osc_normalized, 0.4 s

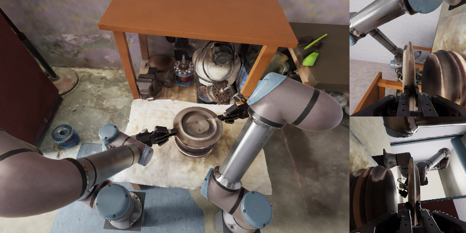R 412 -172 186, -37 93 -1, 12 5 99, 13. L 318 56 187, 37 -93 0, -12 -5 -99, 14. Camera -119 42 951, 57 1 -82, 5 -100 2

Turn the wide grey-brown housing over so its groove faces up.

[0.004, 0.004, -0.051, 0.029, -0.085, -0.001, 1.00, 0.003, 0.005, -0.053, 0.034, -0.085, 0.000, 0.99]
